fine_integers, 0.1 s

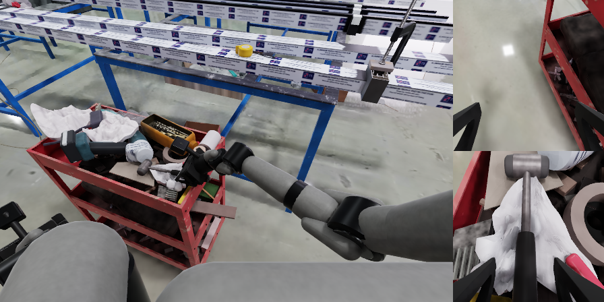R 523 205 -151, 18 74 -65, 97 -24 -1, 54. L 309 530 -147, 51 57 -64, 74 -67 0, 89. Base. Camera 62 64 407, 71 0 -70, 0 -100 0
52283,20465,-15103,-19443,-15120,-8855,5388,30910,52966,-14692,-23528,-10416,-10935,8898,0,0,0

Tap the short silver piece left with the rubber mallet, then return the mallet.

52318,20649,-15317,-19443,-15120,-8855,5470,30908,52972,-14687,-23521,-10409,-10935,8897,-29,5,-2
